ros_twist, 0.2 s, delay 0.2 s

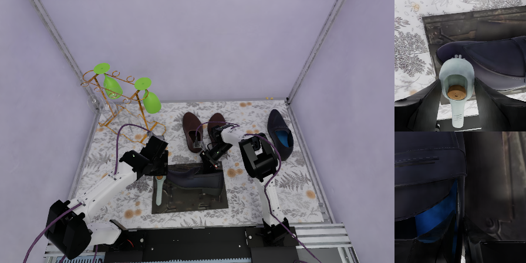R 267 -45 42, -47 71 -52, 60 -17 -78, 9. L 252 146 136, 47 -10 -88, -6 -99 8, 42. Camera -123 -7 973, 56 -1 -83, -2 -100 0

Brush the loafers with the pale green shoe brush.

right_twist: {linear: {x: 0.000, y: 0.000, z: 0.000}, angular: {x: -0.01, y: 0.01, z: 0.02}}
right_gripper: {position: 0.000}
left_twist: {linear: {x: 0.003, y: -0.002, z: 0.000}, angular: {x: -0.01, y: 0.00, z: 0.02}}
left_gripper: {position: 0.000}
